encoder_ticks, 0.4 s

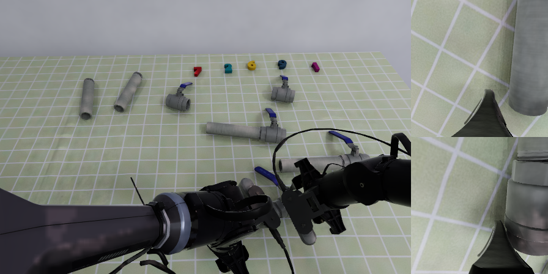R joints 23 94 -37 11 18 -100, 272 -156 25, 34 18 -92, 84 38 38, 43. L joints -63 102 -59 15 45 -9, 190 18 30, 19 1 -98, -88 -43 -17, 55. Camera 32 38 551, 62 0 -78, -2 -100 -2
2312,3123,1628,2169,2256,912,43,1326,3206,1377,2219,2561,1945,55

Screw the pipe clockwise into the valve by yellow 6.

2312,3123,1628,2169,2256,912,30,1631,3317,1285,1641,2762,2613,50
